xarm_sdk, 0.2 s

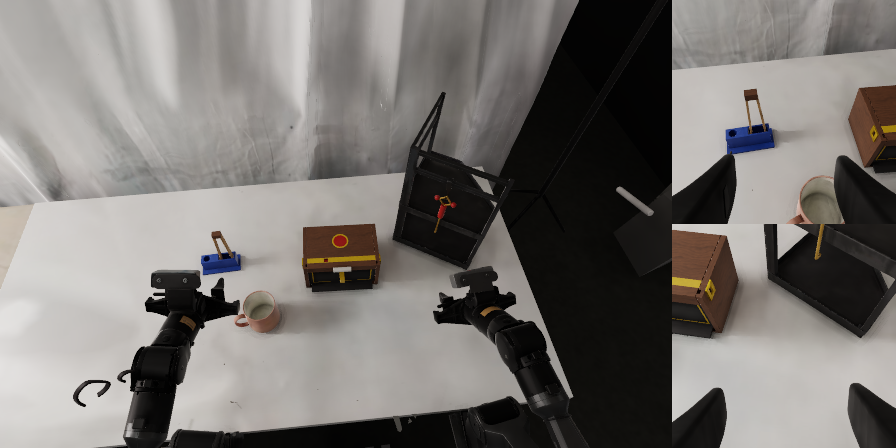R 229 -258 244, 72 9 -69, 15 -99 2, 71. L 261 258 328, 85 -9 -51, -12 -99 -4, 59. Camera -121 25 1057, 56 -4 -82, -9 -100 -1
right.set_servo_cartesian([229.2, -258.4, 244.4, 178.2, -46.3, 9.9])
right.set_gripper_position(603)
left.set_servo_cartesian([260.9, 257.9, 328.3, -175.9, -59.0, -10.5])
left.set_gripper_position(500)

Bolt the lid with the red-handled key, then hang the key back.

right.set_servo_cartesian([229.3, -258.7, 244.3, 178.3, -46.3, 9.8])
right.set_gripper_position(611)
left.set_servo_cartesian([250.4, 261.0, 318.8, -176.4, -57.2, -9.7])
left.set_gripper_position(512)
